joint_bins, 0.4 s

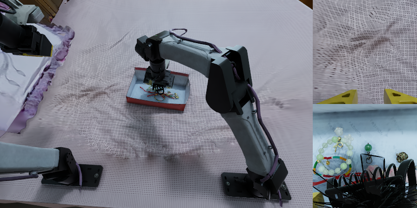R joints 44 139 129 -70 11 53, 389 21 72, 24 -2 -97, -18 -98 -2, 74. L joints 14 77 99 -83 5 12, 278 361 310, 48 2 -87, 1 -100 -2, 22. Camera -69 -5 548, 59 6 -81, 6 -100 -3

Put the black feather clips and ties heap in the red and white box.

130 134 129 129 130 128 189 128 128 128 128 128 128 62
